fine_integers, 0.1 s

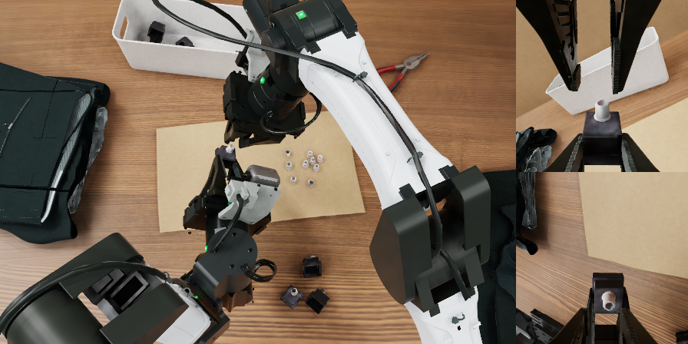R 397 41 174, -11 48 -87, 3 -87 -49, 22. L 374 58 134, 99 7 -9, 2 -86 -50, 24. Camera 6 -7 910, 42 2 -91, 1 -100 -2
39709,4067,17378,-26305,-804,1275,2227,37354,5842,13406,-20063,4654,-18011,2367

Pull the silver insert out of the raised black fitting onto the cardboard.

39408,4362,16249,-26378,-689,1446,2328,37353,5843,13404,-20064,4656,-18008,0
